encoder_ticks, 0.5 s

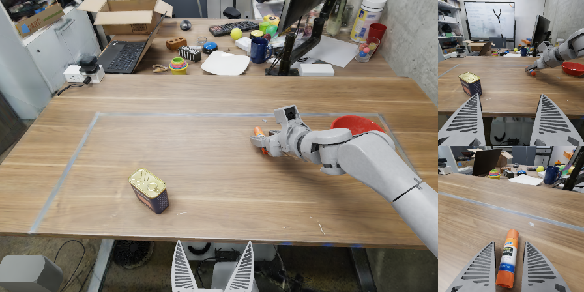R joints -12 12 -28 -60 14 -46 -10, 752 125 26, 72 31 -62, 40 -92 0, 59. L joints 127 -7 -9 -163 -3 17 -10, 340 263 144, 93 0 -37, 0 -100 1, 119. Camera 145 244 632, 68 2 -73, 2 -100 -1
1908,2186,1728,1364,2213,1521,1930,59,3490,1963,1951,191,2012,2246,1934,119

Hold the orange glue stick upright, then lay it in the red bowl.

1919,2171,1704,1373,2250,1532,1925,0,3492,1988,1951,193,2001,2244,1954,119
